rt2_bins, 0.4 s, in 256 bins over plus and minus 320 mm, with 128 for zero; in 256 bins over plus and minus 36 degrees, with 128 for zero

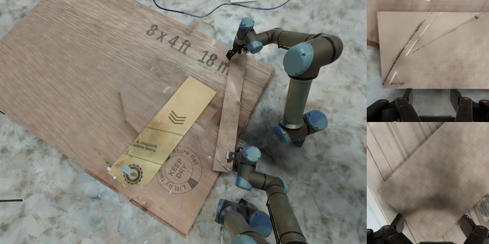R 591 -559 4, 0 1 -100, 37 93 0, 87. L 212 77 13, 0 0 -100, 39 -92 0, 61. Camera 413 340 1212, 16 -23 -96, -82 -57 0

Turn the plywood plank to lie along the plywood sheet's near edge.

0 119 128 128 128 128 116 1 134 136 128 128 128 116 76
